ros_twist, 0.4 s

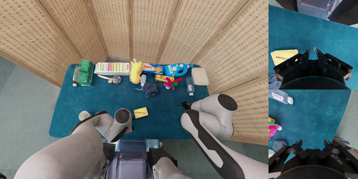R 376 -342 171, 0 0 -100, -94 -34 0, 85. L 301 64 48, 0 1 -100, -30 96 1, 27. Camera 253 2 853, 37 3 -93, 9 -100 0

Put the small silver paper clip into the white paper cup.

right_twist: {linear: {x: 0.000, y: 0.000, z: 0.000}, angular: {x: 0.00, y: 0.00, z: 0.00}}
right_gripper: {position: 0.085}
left_twist: {linear: {x: -0.001, y: 0.005, z: -0.030}, angular: {x: -0.01, y: 0.00, z: 0.00}}
left_gripper: {position: 0.027}
